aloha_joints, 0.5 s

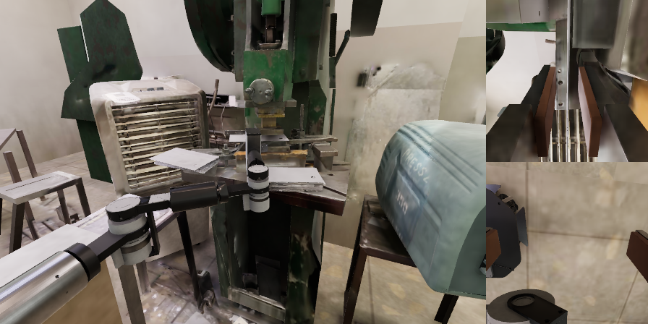R joints 70 40 -25 -100 139 114 51, 296 -498 155, -1 -1 -100, 1 -100 1, 74. L joints 1 91 -4 -56 3 78 2, 923 271 123, 93 37 0, 0 -1 -100, 13. Torso joints 301. Base. Head 19 20. Camera 116 14 358, 88 31 -35, 33 -94 0
[0.020, 1.584, -0.068, -0.973, 0.047, 1.365, 0.038, 0.17, 1.229, 0.705, -0.432, -1.748, 2.423, 1.994, 0.884, 1.00, 0.301, 0.000, 0.000, 0.000, 0.338, 0.351]

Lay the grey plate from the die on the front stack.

[0.019, 1.587, -0.068, -0.961, 0.041, 1.360, 0.037, 0.11, 1.229, 0.705, -0.432, -1.748, 2.423, 1.994, 0.884, 1.00, 0.301, 0.000, 0.000, 0.000, 0.337, 0.351]
